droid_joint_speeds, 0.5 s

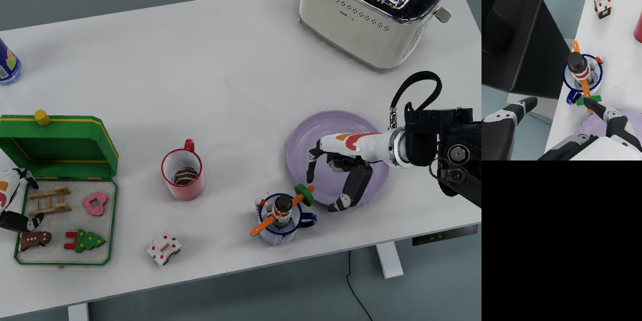R joints 73 -52 13 92 -40 33 -27, 379 -160 174, -41 50 -76, 91 28 -30, 54, tips -7 93 205, -9 170 212, -16 119 145, -37 124 145, -55 128 144. L joints -44 40 -21 -53 89 -1 -9, 498 336 27, 0 -37 -93, 100 -1 1, 51, tips -16 109 186, -12 187 188, 1 134 131, 21 141 129, 39 150 128. Camera 148 9 948, 37 -7 -93, -18 -98 0

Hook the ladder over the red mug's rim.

[0.00, 0.00, 0.00, 0.00, 0.00, 0.00, 0.00, 0.42, 0.000, 0.000, 0.000, 0.000, 0.000, 0.000, 0.000, 0.000, 0.000, 0.000, 0.000, 0.000, 0.000, 0.000, 0.000, 0.00, -0.03, 0.01, 0.05, 0.01, 0.02, -0.02, 1.00, 0.000, 0.014, -0.001, 0.002, -0.013, -0.002, 0.000, 0.000, 0.000, 0.000, 0.000, 0.000, 0.000, 0.000, 0.000]
